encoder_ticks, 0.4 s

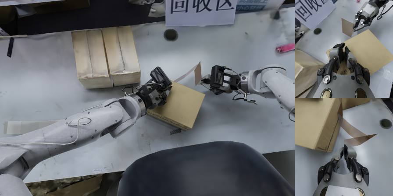R joints -29 -26 7 -82 -44 -44 -6, 432 -213 65, 24 80 -55, 96 -29 -1, 1. L joints 21 -54 4 -105 28 13 -14, 413 -68 135, 44 -75 -49, -87 -50 -1, 0. Camera 191 34 969, 22 -3 -97, -12 -99 0
1721,1755,2132,1111,1545,1547,1984,1,2287,1432,2090,849,2362,2195,1886,0

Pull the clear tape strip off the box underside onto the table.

1722,1759,2131,1116,1547,1555,1991,0,2288,1432,2093,850,2360,2192,1881,0
